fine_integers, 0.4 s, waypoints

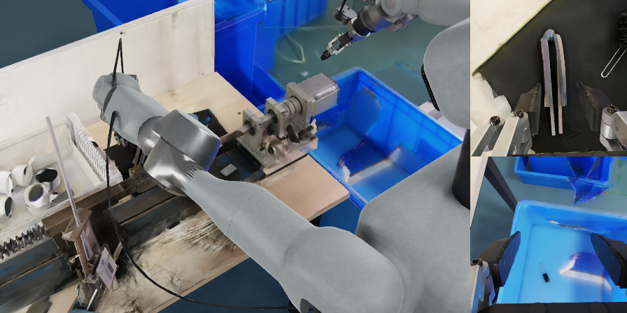R 687 -423 153, 54 7 -84, 13 -99 1, 74. L 769 148 35, 27 -19 -94, -64 -77 -4, 37. Camera -205 541 1077, 56 -40 -72, -58 -81 0
68681,-42328,15259,-29782,-1991,-8781,7364,76884,14787,3475,28346,-10417,4979,3688

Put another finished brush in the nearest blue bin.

68686,-42352,15256,-29777,-1986,-8776,7457,76934,16570,13877,28536,-9645,5566,4918
